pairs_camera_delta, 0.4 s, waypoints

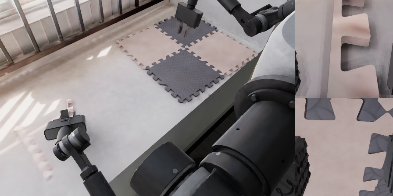R 193 -354 1269, -18 75 64, 65 58 -49, 39. L -332 77 984, -23 -33 92, 97 -19 17, 46. Camera 832, 0 -64 -77

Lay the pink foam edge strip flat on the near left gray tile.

R: position x=+1 y=+3 z=+2 rotation rx=+0.1 ry=+0.3 rz=+0.6 grip=-1 | L: position x=+1 y=+3 z=+3 rotation rx=+0.2 ry=+0.5 rz=-0.3 grip=+1
